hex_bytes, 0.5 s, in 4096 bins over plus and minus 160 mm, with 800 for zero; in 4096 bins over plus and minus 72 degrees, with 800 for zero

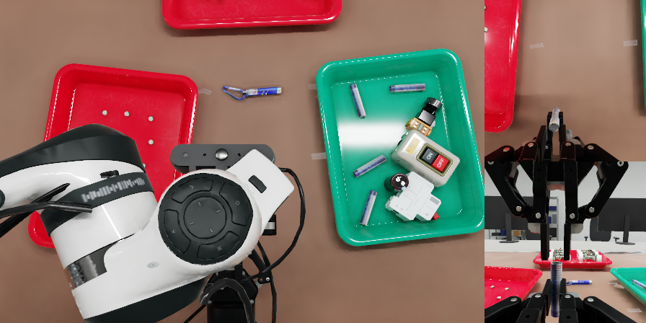R -34 756 0, -1 0 100, 100 0 1, 13. L -34 706 2, 0 100 0, 100 0 1, 20. Camera 865, -2 99 14, 100 2 0

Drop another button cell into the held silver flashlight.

7FE8058007FE7FF803FFC8186B874B800800800C7C
